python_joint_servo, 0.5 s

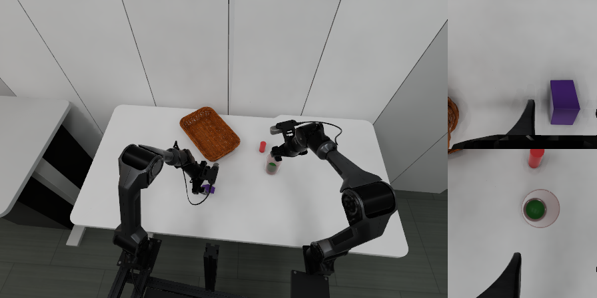R joints 17 89 -65 -7 55 3, 329 -200 208, 24 8 -97, 30 -95 0, 70. L joints -23 114 -53 -44 30 113, 277 101 40, -5 -35 -94, -98 18 -2, 67. Camera -179 -1 1012, 55 3 -83, 4 -100 -2
right.servo_j([0.294, 1.562, -1.143, -0.114, 0.955, 0.048])
right.gripper.move(0.070)
left.servo_j([-0.393, 1.982, -0.928, -0.763, 0.530, 1.966])
left.gripper.move(0.067)

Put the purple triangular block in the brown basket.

left.servo_j([-0.413, 2.039, -0.913, -0.845, 0.472, 2.040])
left.gripper.move(0.066)
